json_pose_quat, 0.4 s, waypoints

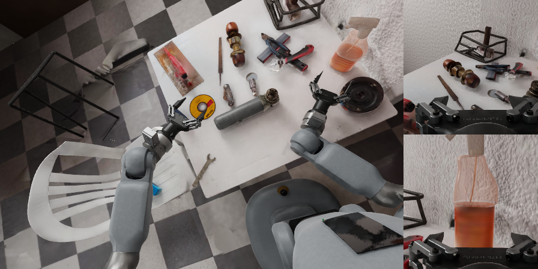R 506 -277 82, 70 -72 -7, -72 -70 0, 102. L 540 253 203, 61 -69 -39, -74 -67 3, 95. Camera 208 137 947, 27 16 -95, -26 -94 -23
{"right": {"position": [0.506, -0.277, 0.082], "rotation": [0.266, 0.675, -0.284, 0.627], "gripper": 0.102}, "left": {"position": [0.540, 0.253, 0.203], "rotation": [0.236, 0.763, -0.332, 0.501], "gripper": 0.095}}

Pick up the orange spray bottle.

{"right": {"position": [0.523, -0.292, 0.081], "rotation": [0.266, 0.676, -0.284, 0.626]}, "left": {"position": [0.540, 0.253, 0.201], "rotation": [0.236, 0.765, -0.331, 0.499]}}
